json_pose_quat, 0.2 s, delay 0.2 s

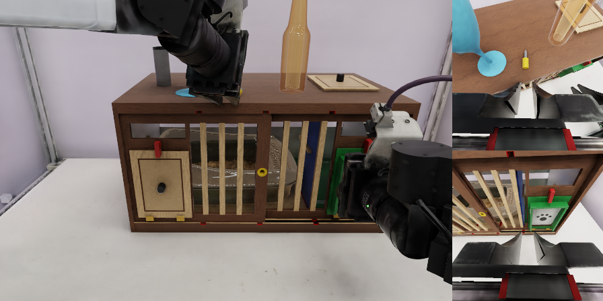R 314 -197 156, 100 1 -9, 1 -100 0, 28. L 378 17 302, 87 -28 -41, -32 -95 -1, 28. Camera -145 6 425, 92 2 -40, 2 -100 0
{"right": {"position": [0.314, -0.197, 0.156], "rotation": [0.003, -0.737, -0.005, -0.676], "gripper": 0.028}, "left": {"position": [0.378, 0.017, 0.302], "rotation": [0.081, 0.829, -0.138, 0.536], "gripper": 0.028}}

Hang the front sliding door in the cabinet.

{"right": {"rotation": [0.002, -0.737, -0.005, -0.676]}, "left": {"position": [0.392, 0.012, 0.314], "rotation": [0.087, 0.817, -0.134, 0.555]}}
